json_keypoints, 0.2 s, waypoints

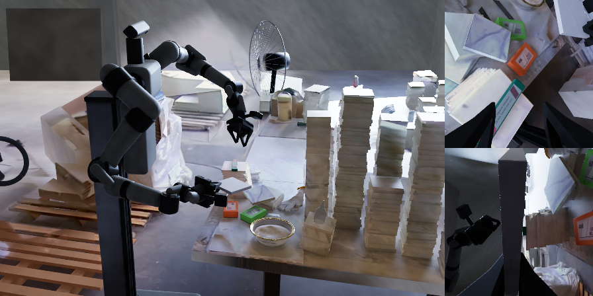R 309 -165 158, 54 84 -6, -5 -4 -100, 10. L 365 130 220, 9 -73 -68, -65 -56 52, 45. Camera 504 -1749 881, -11 93 -34, 99 11 0
{"right": {"points": [244.2, -266.1, 165.1, 309.9, -164.9, 173.3, 308.4, -166.0, 143.0]}, "left": {"points": [353.6, 217.2, 301.1, 343.7, 111.3, 236.8, 385.6, 147.7, 203.1]}}

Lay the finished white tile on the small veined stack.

{"right": {"points": [278.2, -225.7, 187.2, 332.3, -118.4, 193.8, 332.0, -118.9, 173.8]}, "left": {"points": [347.4, 241.1, 283.9, 353.3, 125.1, 239.4, 385.4, 162.0, 195.7]}}
